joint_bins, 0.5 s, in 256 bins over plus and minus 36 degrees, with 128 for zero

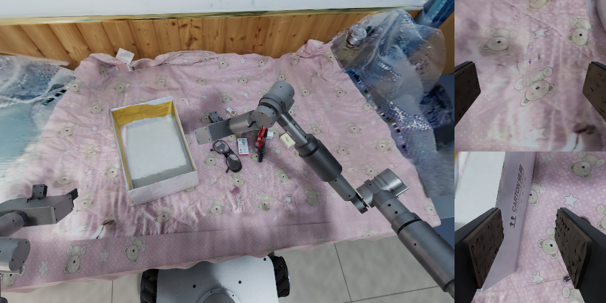R joints 152 -94 -106 -79 40 89 31, 525 19 180, 34 41 -85, 42 -87 -25, 39. L joints 95 112 -87 -136 7 95 -12, 360 456 141, 54 3 -84, 3 -100 -1, 78. Camera 153 27 872, 40 -9 -91, -7 -100 6

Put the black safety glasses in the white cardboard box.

128 128 128 128 128 128 128 228 128 128 128 128 128 128 128 254
